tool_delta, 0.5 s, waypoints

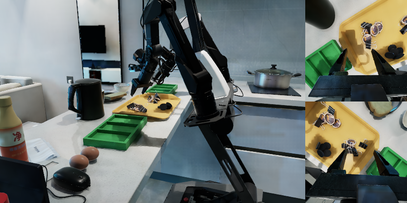R 27 268 1358, -59 79 -17, -27 0 96, 72. L -75 274 1075, -38 86 33, 71 4 71, 65. Camera 389, 0 28 96, 100 0 0

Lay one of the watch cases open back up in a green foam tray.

R500500500500500500499 L530580563551477460493
